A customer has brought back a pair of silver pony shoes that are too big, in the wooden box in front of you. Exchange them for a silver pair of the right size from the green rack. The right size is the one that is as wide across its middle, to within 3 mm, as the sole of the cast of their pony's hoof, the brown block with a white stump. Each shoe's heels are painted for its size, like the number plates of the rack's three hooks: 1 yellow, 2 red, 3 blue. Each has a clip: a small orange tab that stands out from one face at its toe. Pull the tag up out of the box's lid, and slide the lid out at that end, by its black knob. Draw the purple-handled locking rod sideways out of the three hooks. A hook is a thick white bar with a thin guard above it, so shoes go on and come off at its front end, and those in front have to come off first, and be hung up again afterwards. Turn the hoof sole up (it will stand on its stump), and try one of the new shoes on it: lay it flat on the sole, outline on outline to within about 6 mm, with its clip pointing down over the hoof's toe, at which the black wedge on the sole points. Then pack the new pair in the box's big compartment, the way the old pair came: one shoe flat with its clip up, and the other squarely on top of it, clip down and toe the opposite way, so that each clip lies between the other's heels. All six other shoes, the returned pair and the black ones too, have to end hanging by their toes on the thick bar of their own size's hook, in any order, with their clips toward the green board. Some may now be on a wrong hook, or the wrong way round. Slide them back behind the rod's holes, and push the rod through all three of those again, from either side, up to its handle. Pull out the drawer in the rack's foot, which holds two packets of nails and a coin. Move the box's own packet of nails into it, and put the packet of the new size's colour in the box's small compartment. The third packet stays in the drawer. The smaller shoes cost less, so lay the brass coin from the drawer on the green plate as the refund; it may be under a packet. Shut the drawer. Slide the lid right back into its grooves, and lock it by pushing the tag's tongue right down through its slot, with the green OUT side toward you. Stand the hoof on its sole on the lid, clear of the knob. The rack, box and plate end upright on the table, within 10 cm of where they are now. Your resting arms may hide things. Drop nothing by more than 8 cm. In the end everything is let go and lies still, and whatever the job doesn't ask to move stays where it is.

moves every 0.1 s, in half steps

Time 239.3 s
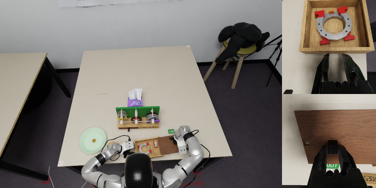C556 R550781340500600502401500485018e560716308 L479784328570571510515500401025e418743292

R484502498
R493504496
R496504496
hold
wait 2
R486502497
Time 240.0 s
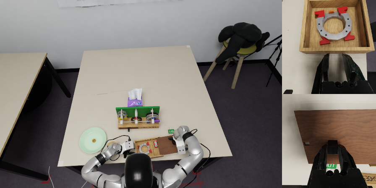C556 R548781339500600502401500485018e559715308 L479784328570571510515500401025e418743292

R473500495
R465500495499502499514
R461500493500502500506
R461498493
R456498492
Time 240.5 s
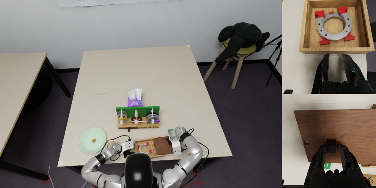C556 R542781338502600502401503486025e558715309 L479784328570571510515500401025e418743292

R441500490
R430500490
R420500488
R422500488
R424498487
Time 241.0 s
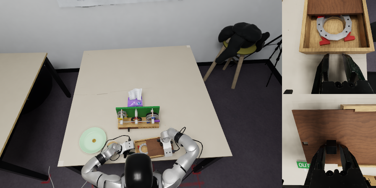C556 R527781336501600502401501486024e554715313 L479784328570571510515500401025e418743292

R425498488
R431498489
R435498490
R449496493
R462496495
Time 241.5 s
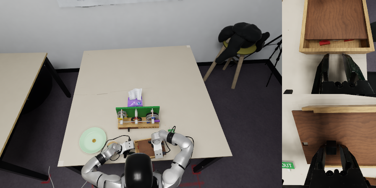C556 R514781334502600501401502486024e548717317 L479784328570571510515500401025e418743292

R469496496
R470496498
R477496497
R486496500
R492496500
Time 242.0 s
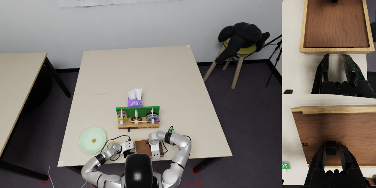C556 R511781333502600501401502487024e546717319 L479784328570571510515500401025e418743292

R492496500e501508499
R493496501
R493496501
R496498501
hold
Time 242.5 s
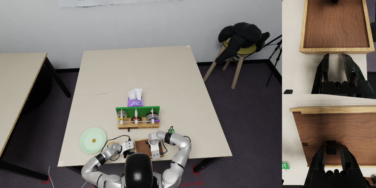C556 R510781333501600501401501486024e546718319 L479784328570571510515500401025e418743292

hold
hold
hold
hold
R503482500 L490488498
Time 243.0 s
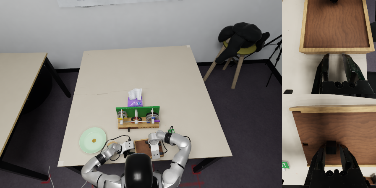C556 R510780333501600502401501486024e546718318 L478784328570571511515500401025e418743291

R506462500 L480478497
R508456503498514507500 L473468495
R513464505495528513500 L475464491
R518476513494550522500 L485476493
R518484519495566530500 L496488496
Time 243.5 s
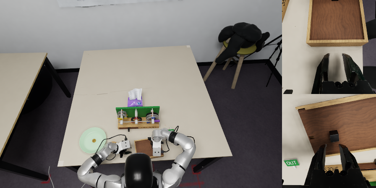C556 R512773336492600502401492506024e552715315 L473779328569572512515501401025e415738289

R521492522495574532531 L502496496
R521492525496576534531
R523494527496576534518
R526496527496576534500
R526498527496574534500
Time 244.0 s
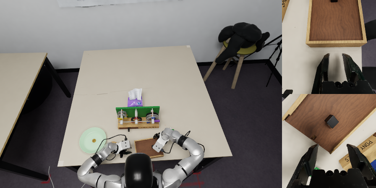C556 R518773341470595511425469559054e560715307 L473779328570571511515501401025e415738289

R528500529498576535500
R529500530498576535500
R532500530498576535500
R533502532498576535500
R536504532496576537500e518514472
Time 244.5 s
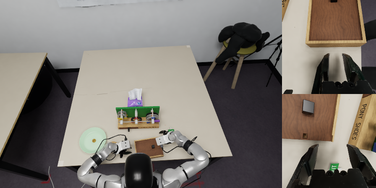C556 R524774348458585531479457588054e565716300 L473779328570571511515500401025e415738289

R536504532496576537500e515514475
R536498535499576537500
R539496538499578534500
R540506531496578534500
R540508528495576535500
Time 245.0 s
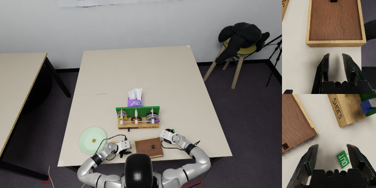C556 R530776355462575554541461583054e567719296 L473779328570571511515500401025e415738289

R540510525496576537500
R540510525498576538500
R540510525499576537500
R542508526499576537500
R543508525501576538500
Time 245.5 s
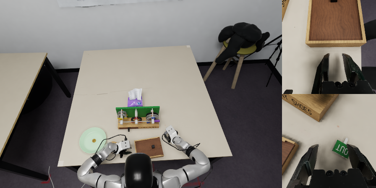C556 R538779360479567571587480545054e568723295 L473779328570571511515500401025e415738289

R543510519499572537500
R542510518501566535500
R532506513501550527500
R527502511501536518500
R517498506500520508500e502514493
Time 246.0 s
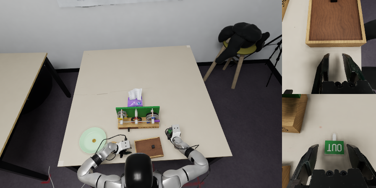C556 R544781363495565576600500507054e567728295 L473779328570571511515500401025e415738289

R510498502500508503500e502512493
R507496502
R506494503
R506498500
R504500499
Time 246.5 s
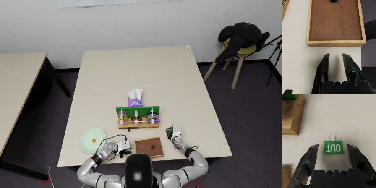C556 R545781364496565576600501505054e567729295 L473779328570571511515500401025e415738289

R504500499
R504500499
hold
hold
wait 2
R501520499
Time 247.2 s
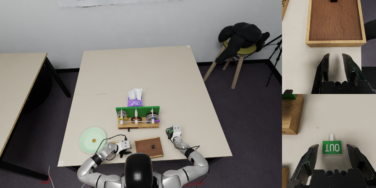C556 R545781363496565576600500505054e567730294 L473779328570571511515500401025e415738289

R501540499500498500500
R501542501
R503534500
R503520500
R499510499
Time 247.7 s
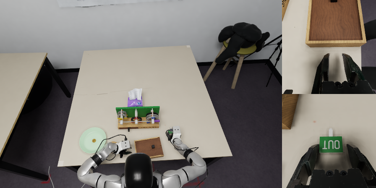C556 R546788364496565576600500505054e566734295 L473779328570571511515500401025e415738289

R496504498
R496504498
R496504498
R496504498
R497502500501500501460
R497502500500500500460
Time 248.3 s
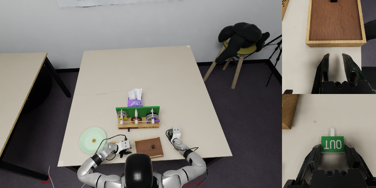C556 R546788364496564577600500505043e566734295 L473779328570571511515500401025e415738289

R499502499500500500460
R500502497499500501460
R499502499499500501460
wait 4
R501478499499498499490
R502452496499498496490
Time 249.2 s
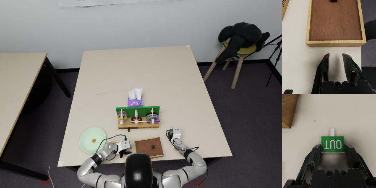C556 R546787363496566575600499506043e566733295 L473779328570571511515500401025e415738289

R493450496503482483490
R485458495508468470490
R482470490510452455490
R482472487510444446490
R481472483510442444490
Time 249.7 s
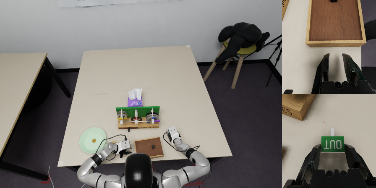C556 R543779360491564576590473534043e568725294 L473779328570571511515500401025e415738289

R479474481507440444490
R479476478507440444490
R479478478507440444490
R479480475510440444490
R478478477510440444490
